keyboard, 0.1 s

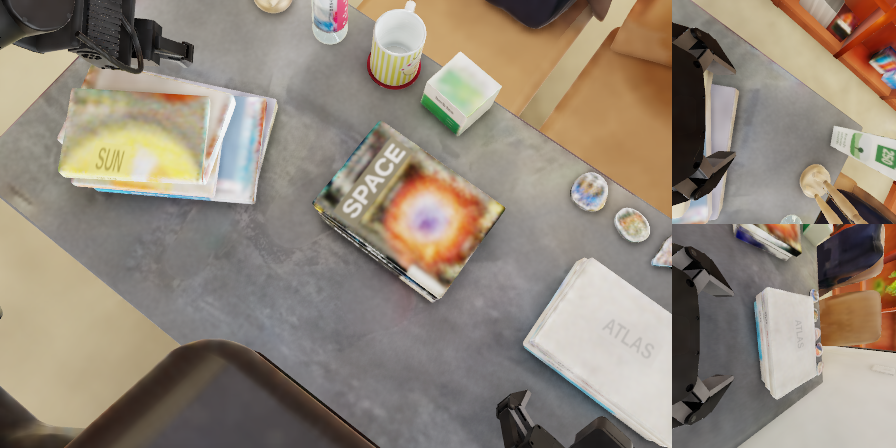R 288 830 -45, 50 73 47, 71 -3 -70, 107. L -283 854 492, 3 96 29, 100 -1 -9, 107. Camera 907, 0 97 26, 100 0 0

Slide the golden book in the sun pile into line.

L> a1 s6
